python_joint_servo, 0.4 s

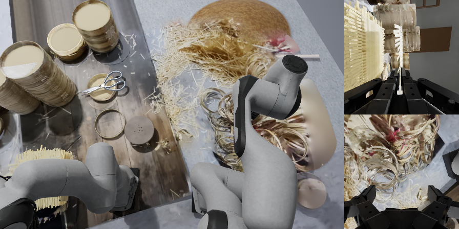R joints -14 -41 -7 -148 -6 106 50, 307 -362 703, -1 -1 -100, -92 39 1, 85. L joints 99 26 51 -131 -52 60 38, -139 532 589, 98 20 -9, 11 -5 99, 3. Camera -21 -37 1541, 32 1 -95, 5 -100 0
right.servo_j([-0.241, -0.718, -0.129, -2.576, -0.101, 1.858, 0.876])
right.gripper.move(0.085)
left.servo_j([1.733, 0.445, 0.891, -2.289, -0.905, 1.045, 0.662])
left.gripper.move(0.003)

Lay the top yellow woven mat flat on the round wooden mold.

left.servo_j([1.690, 0.371, 0.926, -2.320, -0.895, 1.059, 0.601])
left.gripper.move(0.000)
